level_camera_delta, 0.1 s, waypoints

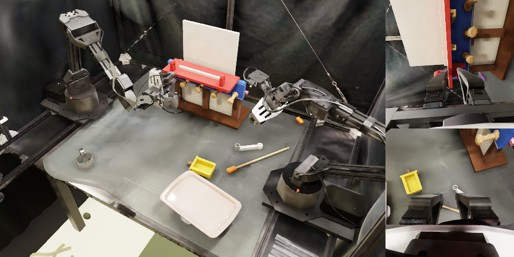R 197 641 746, -38 82 43, 72 -2 69, 18. L -74 641 988, 61 3 79, 0 100 -3, 20. Camera 855, 0 68 74, 100 0 0

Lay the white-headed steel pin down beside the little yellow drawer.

R500500500500499500501 L478468483484502494501
